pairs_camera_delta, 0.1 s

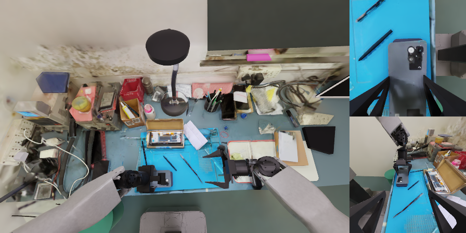R 128 210 552, -94 16 30, -2 -91 41, 89. L -99 304 682, 41 36 84, 2 91 -40, 68. Base. Head 0 63. Camera 774, -3 -41 -91

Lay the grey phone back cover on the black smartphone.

R: position x=+0 y=+0 z=+0 rotation rx=+0.1 ry=+0.0 rz=+0.0 grip=+1 | L: position x=+1 y=+1 z=+1 grip=-34
